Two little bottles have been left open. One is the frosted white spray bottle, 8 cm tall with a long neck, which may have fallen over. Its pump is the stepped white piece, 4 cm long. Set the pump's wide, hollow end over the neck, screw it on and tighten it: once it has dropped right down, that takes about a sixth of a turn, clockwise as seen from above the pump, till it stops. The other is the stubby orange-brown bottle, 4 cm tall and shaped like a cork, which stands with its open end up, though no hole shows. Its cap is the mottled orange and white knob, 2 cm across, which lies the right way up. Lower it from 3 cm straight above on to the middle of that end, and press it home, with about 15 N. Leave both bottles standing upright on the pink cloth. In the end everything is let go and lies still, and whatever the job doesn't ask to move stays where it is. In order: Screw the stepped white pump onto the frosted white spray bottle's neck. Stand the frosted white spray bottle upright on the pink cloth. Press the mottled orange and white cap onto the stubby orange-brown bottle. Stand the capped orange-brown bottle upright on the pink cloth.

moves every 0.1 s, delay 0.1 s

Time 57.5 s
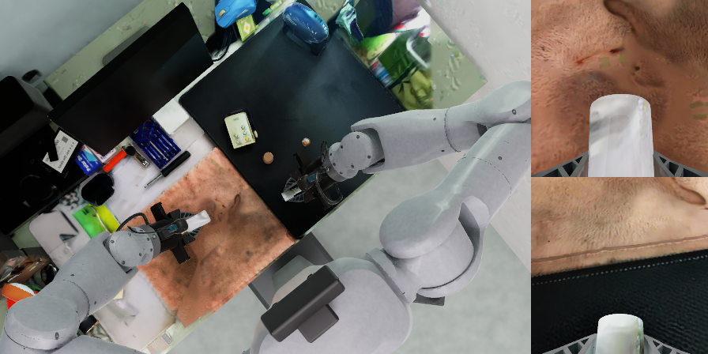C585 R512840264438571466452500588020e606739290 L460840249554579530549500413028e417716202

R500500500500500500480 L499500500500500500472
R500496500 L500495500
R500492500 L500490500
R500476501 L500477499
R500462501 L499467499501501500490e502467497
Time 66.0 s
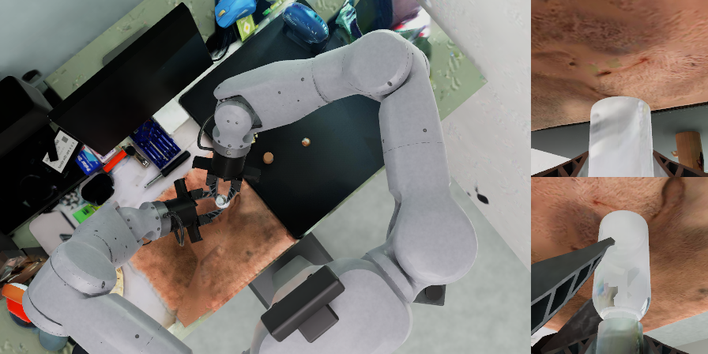C585 R475819259477573435595502469020e553727309 L477829261575561527466499594028e428716222

R502500499499533500490 L504497500500486499490
R503499498499533500490 L505497499500487498490
R503499497499530500490 L505498497500489498490
R503499497499527501490 L505498497500489499490
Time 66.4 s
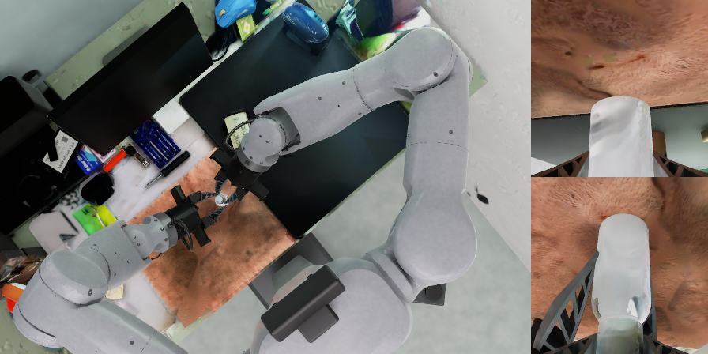C585 R475819260450573454570503428020e568728309 L477829263568560543448499585028e425714218

R502499496498517501490 L505499496499493499490
R503499495498509500490 L505499495
R500499498499504500490 L503500498
R501499498e498497501 L503500498
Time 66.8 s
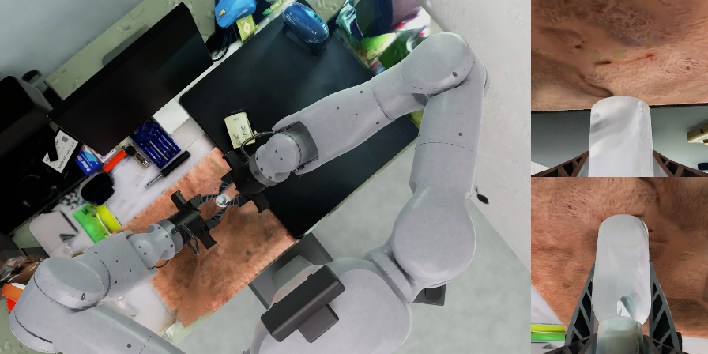C585 R475819260442572463556502417020e574730308 L478829262565560547442499581028e424714217

Re497497501 L503500498
L503500499
R500499498 L503500498
R500500498 L502500498
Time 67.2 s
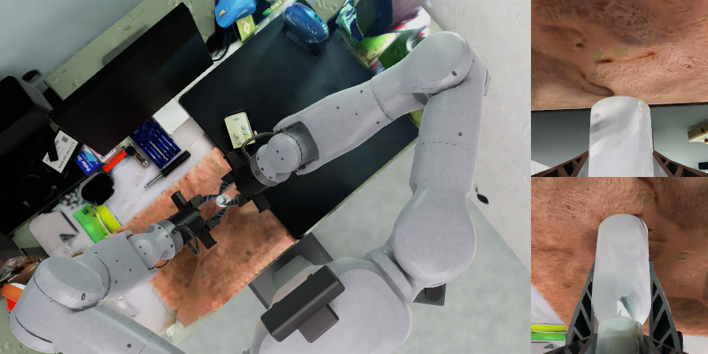C585 R475819260442572462556502417020e574730308 L478829262565560547442499581028e424714217

R500500498 L502500498
R500499498 L503500498
R500499498 L503500498
R500500498 L503500498
R500500498 L503500498
R500499498 L502500498
R500499498 L502500498
R500500498500502500490 L502500499500499500490
R499500498500504500490 L502500499500498500490
R500500498500514500490 L502500498500494500490
R500500499500523500490 L502499498500490499490
R502500496499528500490 L505499496499489499490
